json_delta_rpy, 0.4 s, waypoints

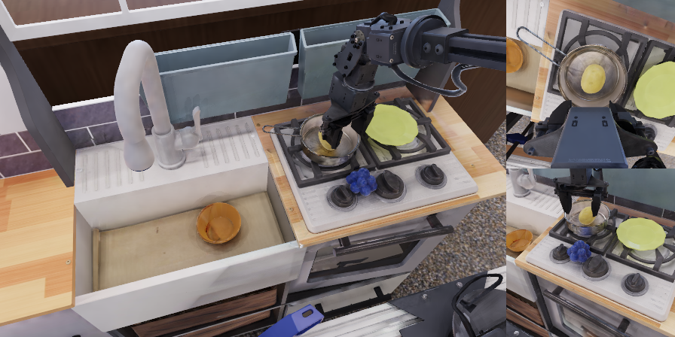R 310 57 81, -1 0 -100, 32 -95 0, 48. Camera -13 282 482, 58 -15 -80, -24 -97 1

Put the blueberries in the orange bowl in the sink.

{"arm": {"position": {"x": -53.2, "y": -22.0, "z": -14.2}, "rotation": {"roll": 0.0, "pitch": 0.2, "yaw": 27.3}, "grip": 0.86}}
